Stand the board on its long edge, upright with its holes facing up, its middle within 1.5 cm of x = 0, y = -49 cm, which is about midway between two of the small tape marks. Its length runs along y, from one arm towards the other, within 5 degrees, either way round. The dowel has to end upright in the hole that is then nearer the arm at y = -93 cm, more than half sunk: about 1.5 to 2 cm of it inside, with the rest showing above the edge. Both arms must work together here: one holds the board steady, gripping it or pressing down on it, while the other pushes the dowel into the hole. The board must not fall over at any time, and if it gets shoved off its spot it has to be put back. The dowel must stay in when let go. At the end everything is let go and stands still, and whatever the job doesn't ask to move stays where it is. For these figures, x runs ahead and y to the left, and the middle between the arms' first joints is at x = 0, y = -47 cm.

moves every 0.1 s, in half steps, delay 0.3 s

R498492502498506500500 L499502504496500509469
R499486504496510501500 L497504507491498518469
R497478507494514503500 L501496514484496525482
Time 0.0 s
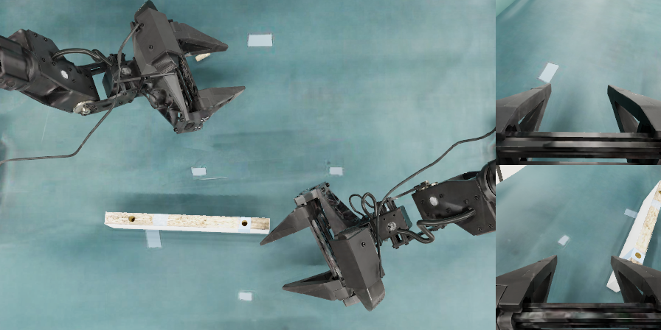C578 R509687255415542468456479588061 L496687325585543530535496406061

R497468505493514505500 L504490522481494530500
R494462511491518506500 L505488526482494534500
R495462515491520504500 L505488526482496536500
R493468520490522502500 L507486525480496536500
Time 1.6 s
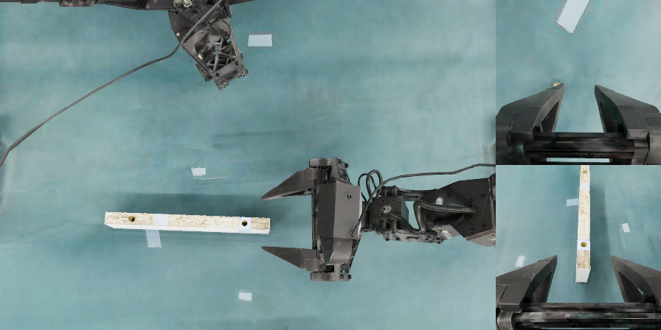C578 R505683271410544503503500600061 L490696332510599496549492413031

R491480494499498506500 L500486524483498538500
R493480493 L500486524485496537500
R491480496 L500484524485496539500
R493484497 L502484522488498533500
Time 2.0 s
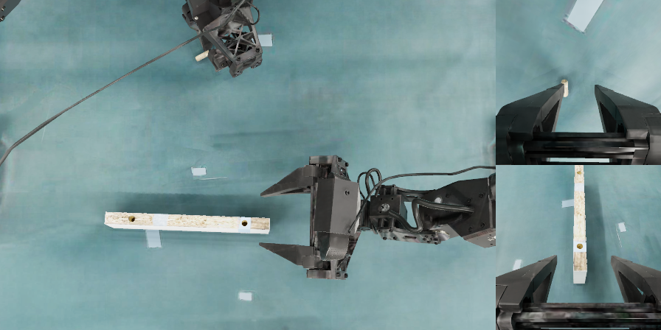C578 R505683271410544504504500600061 L489697334483597484552495414031

R495488497 L502482520489498527500
R498492498 L505480517494498513500
R500494498 L506478513
R500498498 L508480511
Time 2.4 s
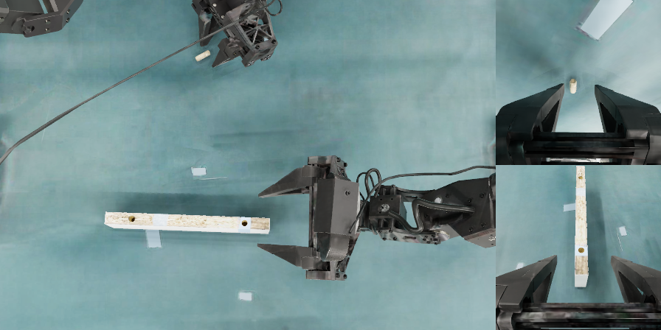C578 R504681271409542503504500600061 L488698336461589474553498415031

L508480511503498495500
L506480511
L508480511
L506482509
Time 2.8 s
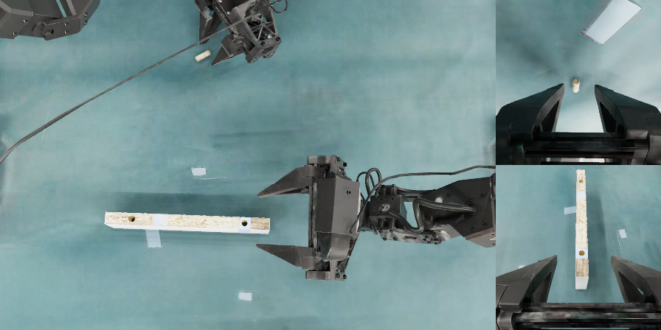C578 R504681271409542503504501600061 L488698336458587473553499415031

L503484507
L503486506
L503488504
L502490502
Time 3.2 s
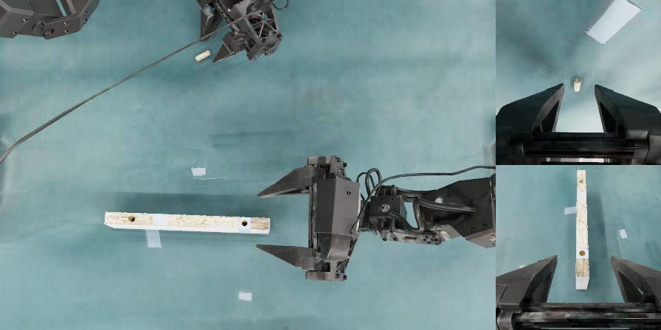C578 R504681270409542503504501600061 L488697337459587473554499416031

L502494500
hold
hold
hold
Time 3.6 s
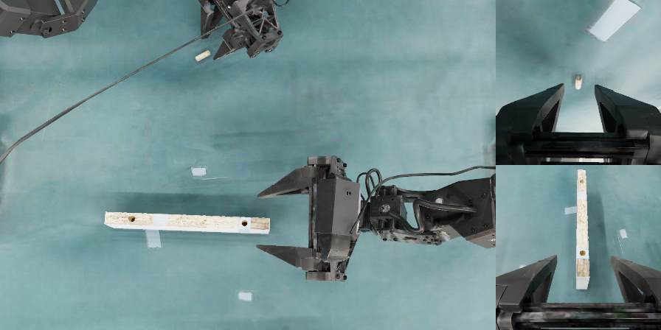C578 R504681270409542503504501600061 L489696338460588473554499416031

R496508501 L493508495500504500493
R492512500 L486514492500506500493
R489518498 L482518489500506500500
R492516500 L484518489
R494518501 L488518488
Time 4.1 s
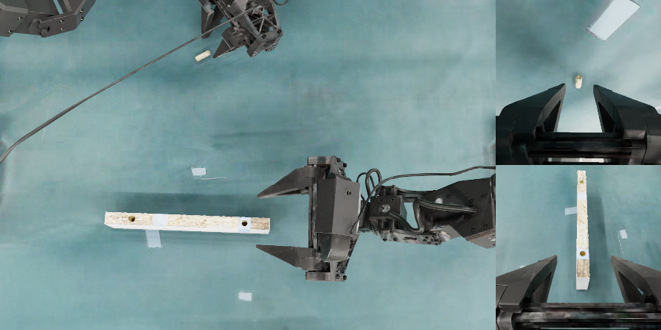C578 R504681270409541503504501600061 L488696338461588474553499415025

R496518501 L488520488498504502500
R496520503 L490522490498506502500
R496520503 L490522490498506502500
R496520503 L490524490496506503500
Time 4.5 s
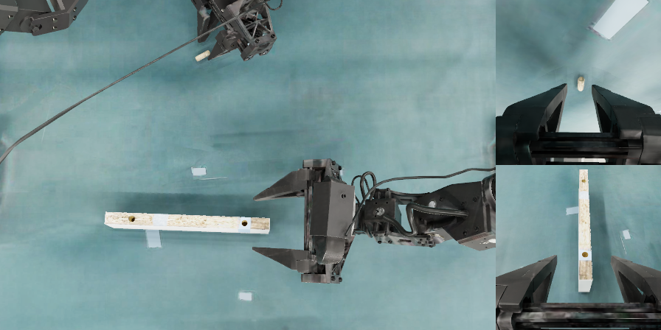C578 R503683270409541503504501600061 L486698337461589475553499415024

R498516502 L490518490497504505500
R499510504 L490514490497504505500
R498508502 L492514489
R499508504 L492514489
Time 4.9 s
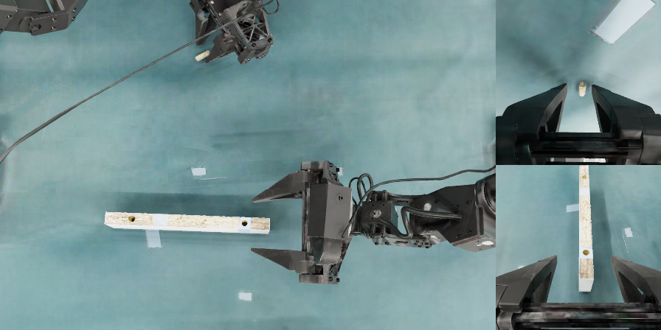C578 R502685269409541503503501600061 L486700337461589476552499414024

R499508504 L492514489
R501506504 L492514489
L494510491
L497508494
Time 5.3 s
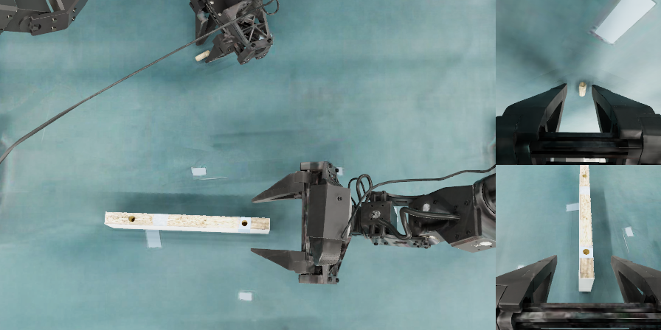C578 R502685269409541503503501600061 L486700337461589475552499414024

L499508494
L497508496
L497508496
L498506500
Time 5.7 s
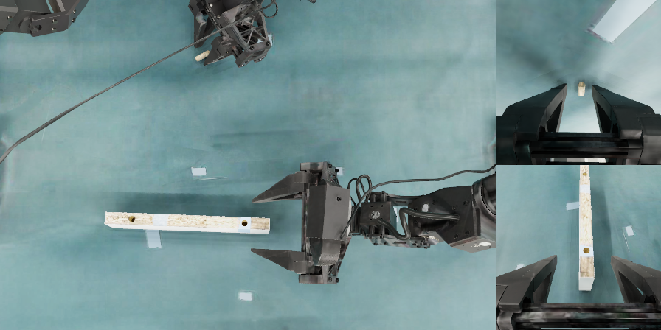C578 R502685269409542503503501600061 L485700336460588475551499414024

hold
hold
hold
hold
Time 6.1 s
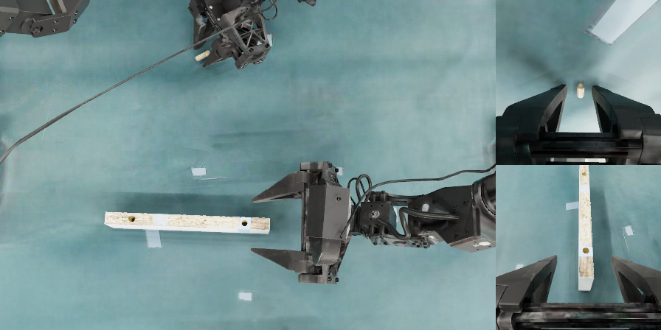C578 R502685270409542503503501600061 L485701336459588475550499414024

hold
R496506499 L500500500
R494510499 L500500498
R494512501
R492510501
R492514501
R494512499
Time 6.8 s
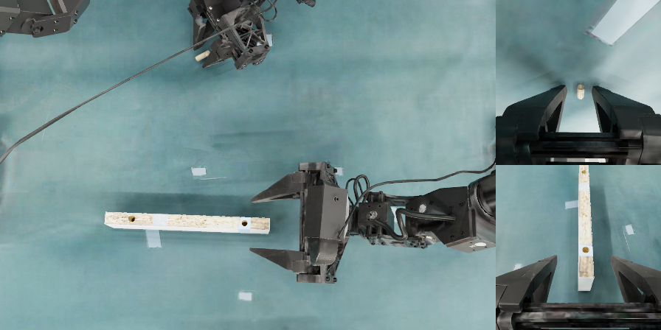C578 R502687270409542503504501600061 L485702336459588475550499414024

R494512501
R494512501
R494512501
R492512501
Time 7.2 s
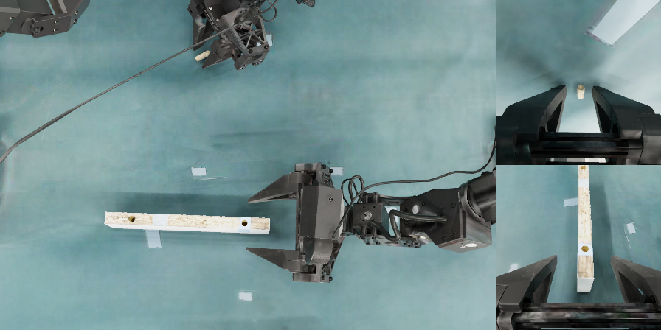C578 R501689270409542503504501600061 L485702336459588475550499414024

R494514499
R500500500
R500500500 L500500500
hold
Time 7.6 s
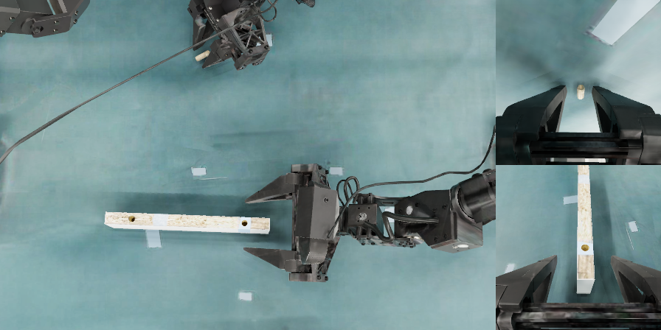C578 R500692270409542503504501600061 L485702336459588475550499414024

hold
R500500502500500500460 L500500500500500500476
R500500500500500500460 L500500500500500500476
R500500500500500500460 L500500502500500500489
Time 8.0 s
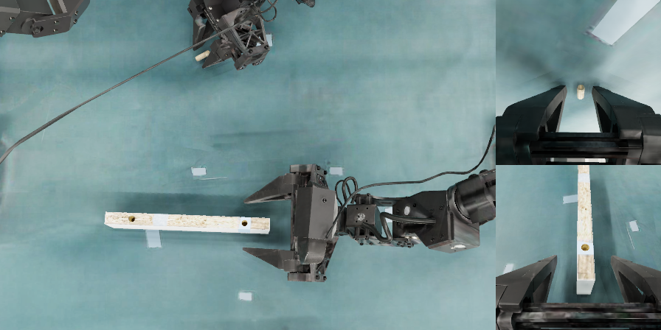C578 R499692270409542503504501600061 L485702336459588475550499414024

R500500500500500500473 L499500504500500500495
R500500500500500500486 L499500504500500500495
R500500500500500500485 L499500504500500500495
R500500500500500500485
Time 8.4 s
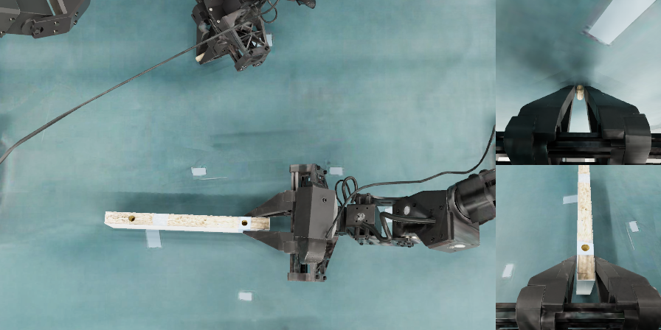C578 R499692270409541503503501600016 L485702336459588475550499414006

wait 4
R505488503 L504482499503500495495
R510478508 L505466495504500491495
R519470515 L514452487512504477495
R524464520 L521444482516506465495
R534468528 L527448473519508458495
R543474535500496502490 L531454468519510458495
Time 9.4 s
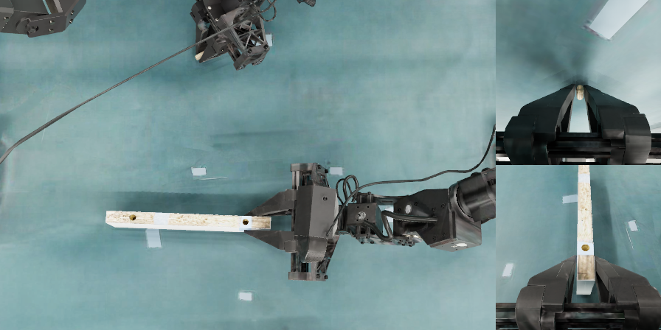C578 R501691271410542503504501600016 L485699336463590478550499413006

R548480540 L535464461517514458495
R551482543 L537468460517514458495
R550484541501496504490 L539472458517514458495
R550486538501494504490 L541474458517514458495
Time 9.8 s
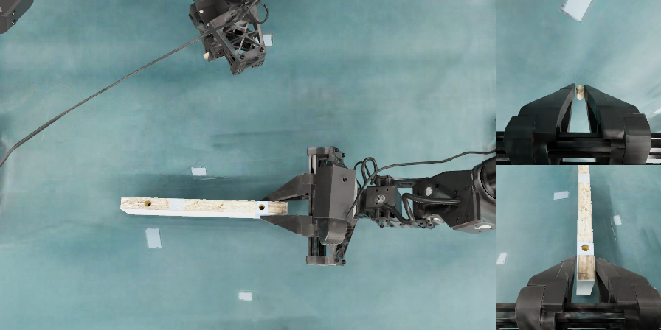C578 R507688277410543502503501600016 L490691332485598490545497411006

R550488541 L540478454515514459495
R552490541 L542478453514516457495
R549494536500496502490 L544478453512516457495
R544500530 L544480453512516457495
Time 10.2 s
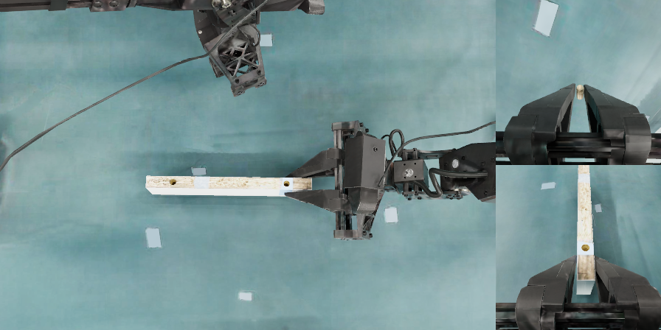C578 R516688285410543501501501600016 L497687325510600500536497407006

R535508522 L544482451510514457495
R530514519 L546482451510514457495
R520514508 L545482449510516455495
R517516505 L545480449510516455495
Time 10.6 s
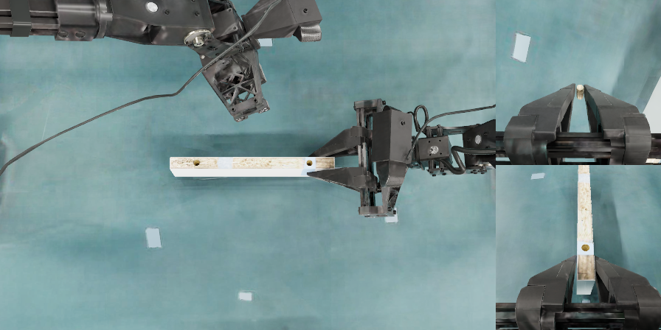C578 R523688291409542500500501600016 L504684317535594506527496404006

R512514500 L547480448508514456495
R510516500 L547480448508514456495
R508516500 L547482445506514456495
R510514500 L547484445506514456495
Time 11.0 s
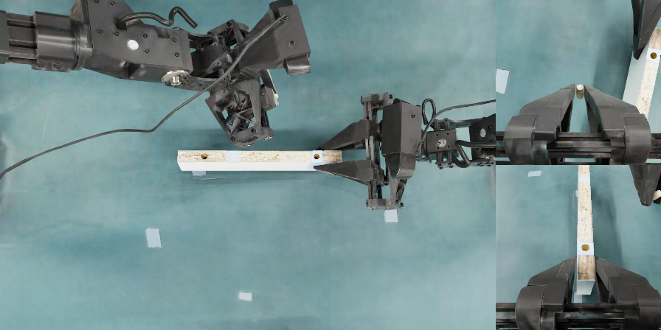C578 R524689292409541499499501600016 L512681309558581507518496402006

R508510499 L530492462503508471495
R508510500 L524504467502508477495
R508510499 L523512469502506479495
R508510500 L524512467502506479495
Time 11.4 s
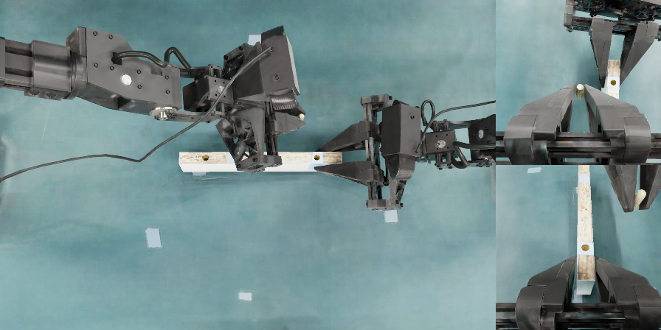C578 R525690292409541499499501600016 L520676301577564505508497400006

R508508499 L518512468501506482495
R508506500 L514516477499504486495
R508508499 L509522484500504490495
R508508500 L508524486500504492495
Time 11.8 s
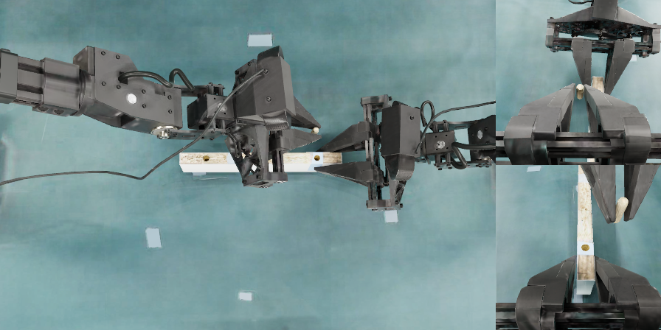C578 R525691292409541499499501600016 L525676297585553503505498400006

R506506499 L505522485499502492495
R506506499 L505524485499502494495
R504504499 L505524485499502494495
L504520487
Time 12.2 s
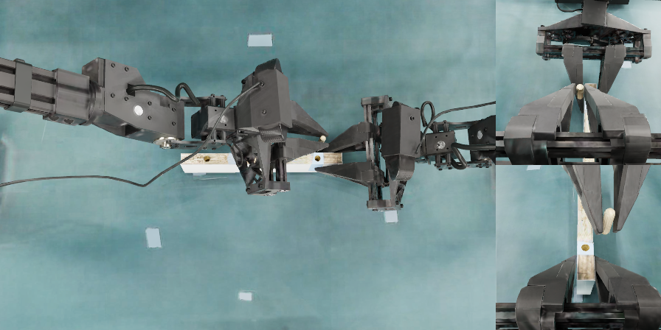C578 R525692292409541499499501600016 L526678295588548502503499400006

L500514492
L499510494
L499510496
L497512496
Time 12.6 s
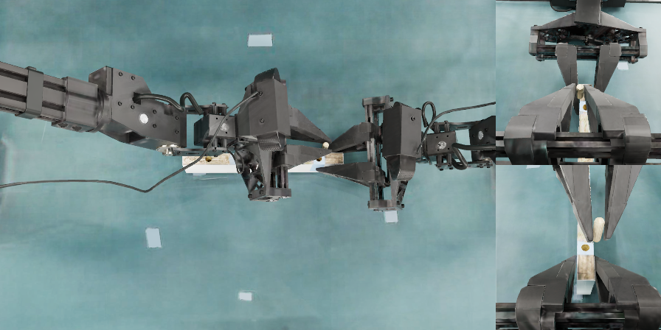C578 R525692292409541499499501600016 L527679294589545501502499400006

L499510496
L497510496
L498506498
L499504496
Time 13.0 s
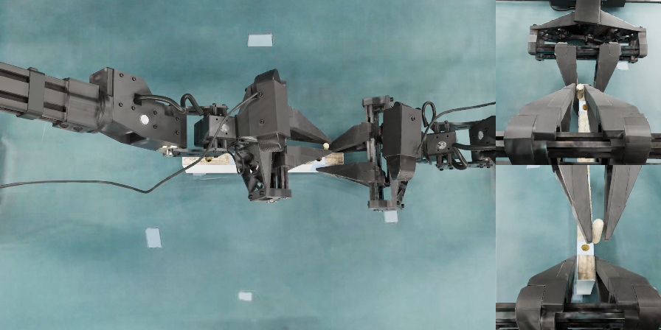C578 R525692292409541499499501600016 L527680293589545501502499400006

L500502498
hold
hold
hold
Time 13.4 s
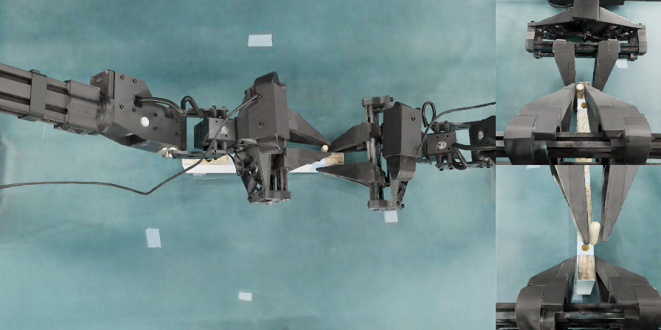C578 R525692292409541499499501600016 L527681293589545501502498400006

L498504498
L495510495
L494510491
L497512493
L499512496
L500508500
L500506500
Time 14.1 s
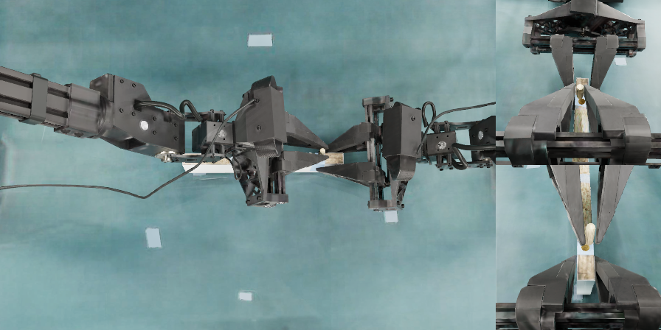C578 R525692292409541499499501600016 L526682292589545501502498400006

L500504500
hold
hold
hold
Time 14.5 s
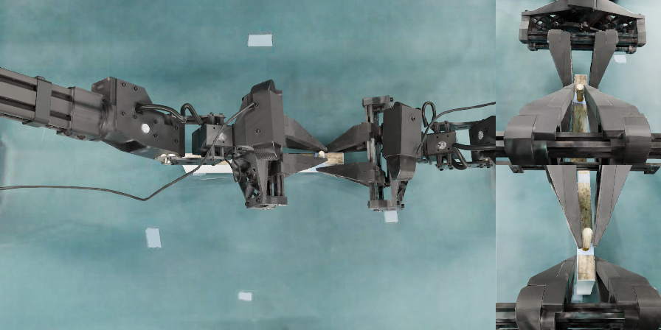C578 R525692292409541499499501600016 L526684292589545501502498400006

L498502500
L500502498
L498504498
L500504498
hold
L500504500
hold
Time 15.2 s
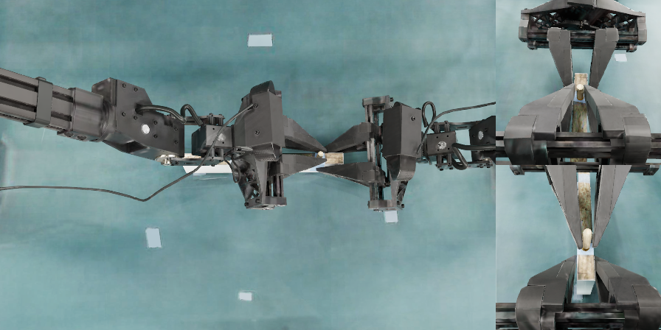C578 R525692292409541499499501600016 L526684292589545501502498400006

L500504500
L498504500
L498506500
L496508501
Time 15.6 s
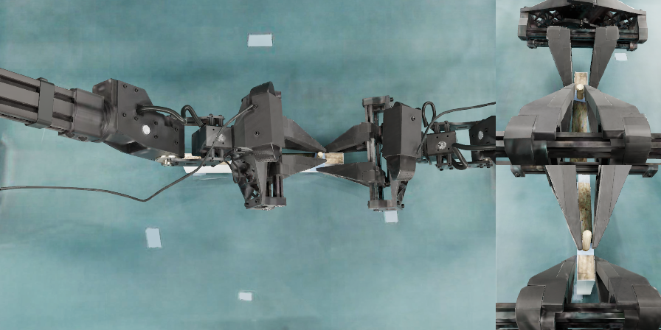C578 R525692292409541499499501600016 L526685292589545501502498400006

L496512501
L498516500
L500520500
L498516502
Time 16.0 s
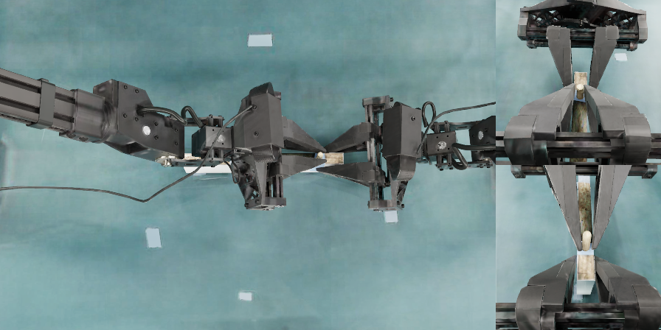C578 R525692292409541499499501600016 L526685292590544501502499400006

L498510502
L498510502
L498510502
L498508502
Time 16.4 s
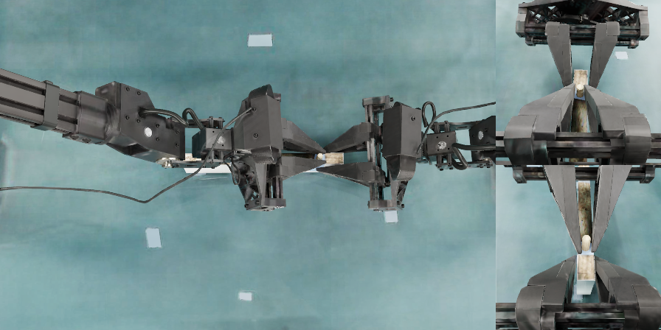C578 R525692292409541499499501600016 L526686292590544501502499400006

L498510502
L498508500
L500500500500500500495
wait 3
L500500500500500500514
L500498500500500500508
L500496500500500500505
L499492504
L501478504
L501462504
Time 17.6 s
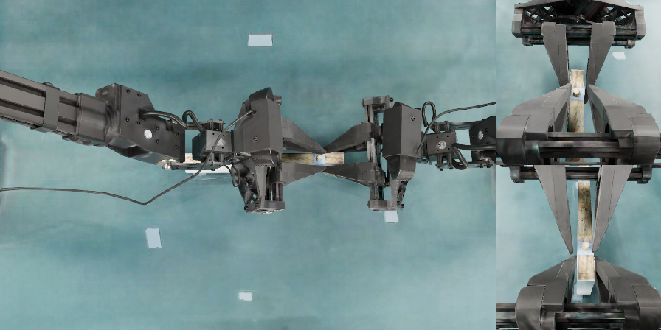C578 R525692292409541499499501600016 L526686291590544500501499400014

L503462504
L505466505
L505474505499498496486
L507476505499498496486
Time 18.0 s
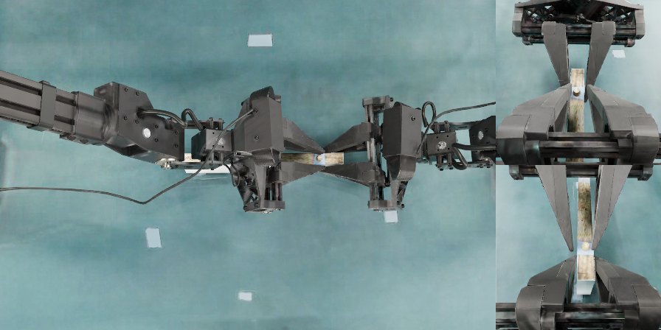C578 R525692292409541499499501600016 L526685291589546500501499400014

L507482503
L507488503
L507494503
L507502503
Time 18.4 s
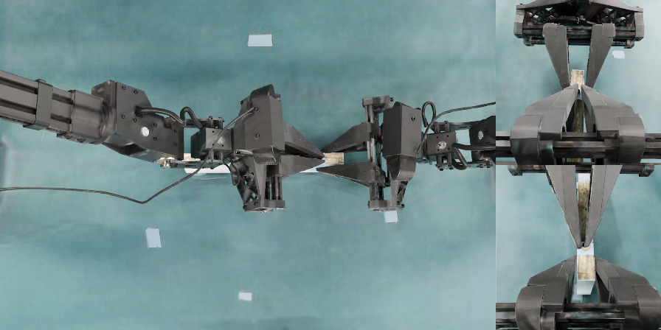C578 R525692292409541499499501600016 L526685291588547500501498400000

L505508503
L503512504
L505506503
L502506502
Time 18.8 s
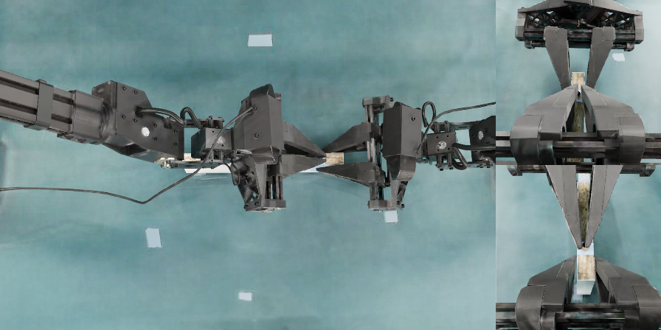C578 R525692292409541499499501600016 L526685291589545501501498400000

L502506502
L502504502
L502504502
L502504502
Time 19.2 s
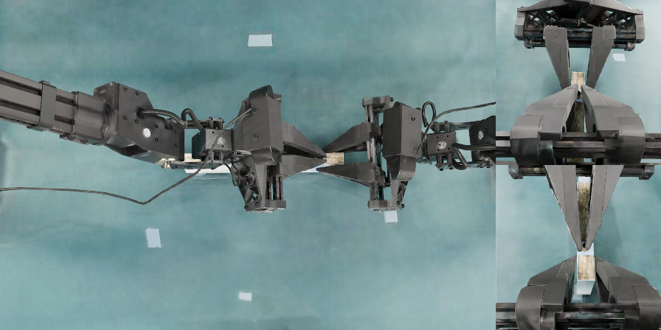C578 R525692292409541499499501600016 L526685291590544501501498400000

L502504502
L500506502
L500504502
L500504502
L500504502
L500504502
R500500500500500500540 L500502500
R502500500500500500540 L500498500
R500496500500500500538 L498482498
R500494500500500502517 L496470499
R518484501500500502505 L484450499500502500540
R535474500 L471430497502502498540
R545464500 L463436499501500496530
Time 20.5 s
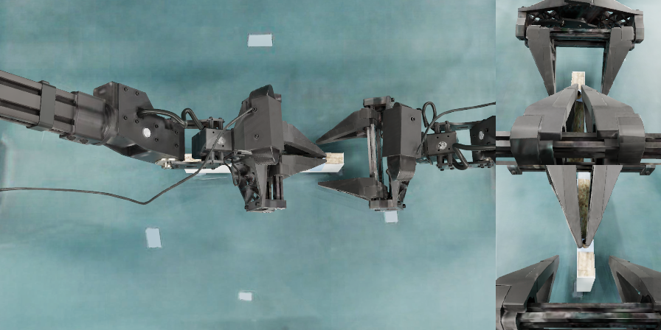C578 R526693292410543499499501600060 L526685291589546501502498400000

R547464499 L461452499499500496510
R543468500 L465466500
R535474500 L471472499
R522480500 L480478500
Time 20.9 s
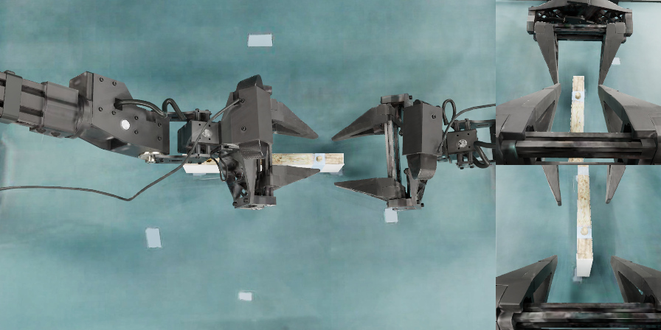C578 R534689292410543499499501600061 L521676291589545501501499400040

R518486501 L484480499
R516486501 L484482499
R514486501 L486482499
R513486502 L486484499
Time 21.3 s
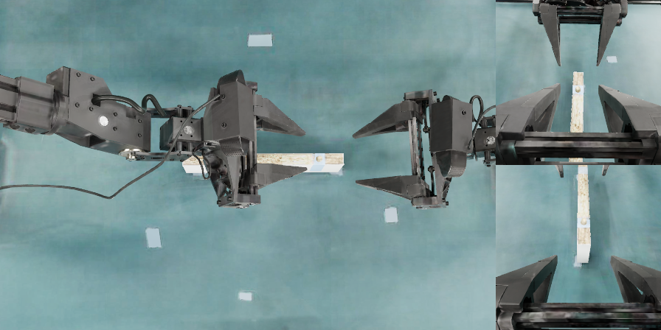C578 R539686292410543499499501600061 L518674291589545500501499400040

R513488502 L486484499
R513488502 L486484499
R511488502 L487486498
R504492501 L489490498
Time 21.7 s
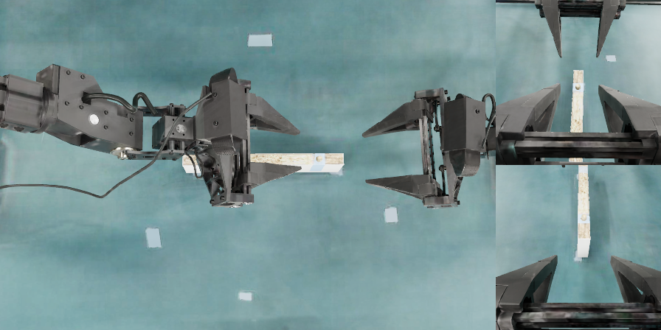C578 R542685292409542499499500600061 L516672291590545500501499400040

R500494502 L494492499
R498496500 L496492499
R498494500 L496492499
R498496500 L496492499
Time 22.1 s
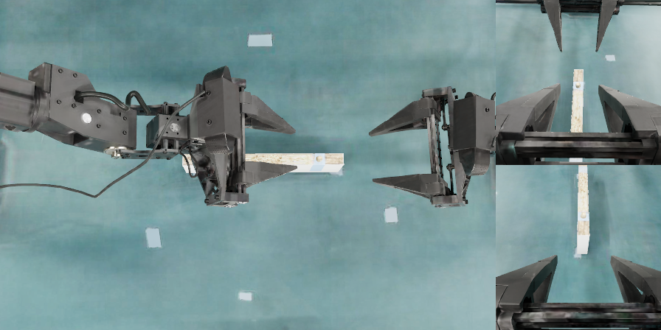C578 R543684292409542499499500600061 L515671291590545500501499400040

R498496500 L498494498
R498496500 L498496498
hold
hold
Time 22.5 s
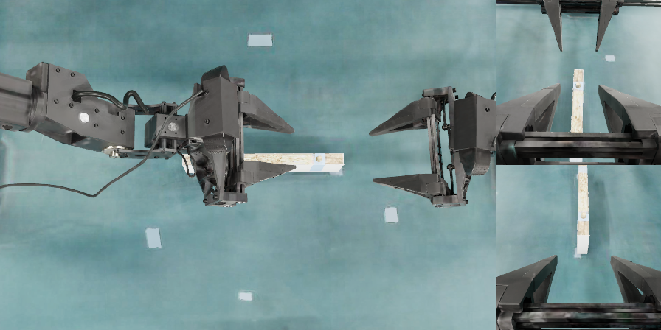C578 R543684292409542499499500600061 L514670291590544500501499400040

hold
hold
hold
hold
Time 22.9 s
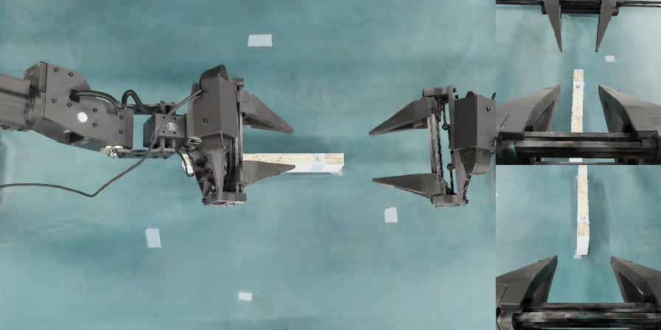C578 R543683292409542499499500600061 L514670291590544500501499400040

hold
hold
hold
hold
